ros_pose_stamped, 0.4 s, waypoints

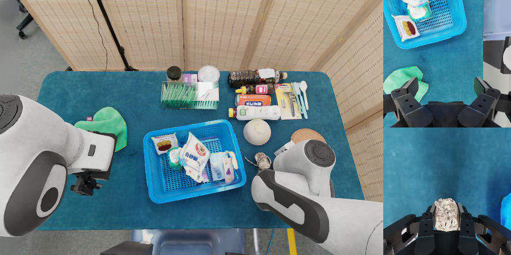R 392 -269 78, -1 0 -100, -11 99 0, 29. L 326 254 317, 0 -2 -100, -100 -2 0, 85. Camera 243 14 875, 36 3 -93, 10 -100 1
right_pose: {position: {x: 0.3921, y: -0.2690, z: 0.0783}, orientation: {x: 0.053, y: -0.999, z: -0.002, w: 0.003}}
right_gripper: {position: 0.0293}
left_pose: {position: {x: 0.3263, y: 0.2543, z: 0.3171}, orientation: {x: 0.713, y: -0.701, z: 0.007, w: 0.005}}
left_gripper: {position: 0.0850}

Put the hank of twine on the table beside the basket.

right_pose: {position: {x: 0.3849, y: -0.2693, z: 0.0463}, orientation: {x: 0.049, y: -0.999, z: -0.001, w: 0.001}}
right_gripper: {position: 0.0001}
